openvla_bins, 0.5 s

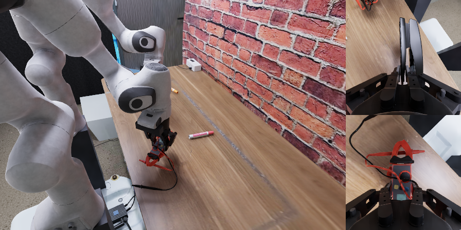R -50 119 812, 0 80 60, -91 -26 34, 38. L -119 -81 1031, -15 96 23, -99 -16 1, 11. Camera 688, 0 -79 -61

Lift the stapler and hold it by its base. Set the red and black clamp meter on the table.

162 150 100 128 87 98 0 149 135 119 89 96 131 0
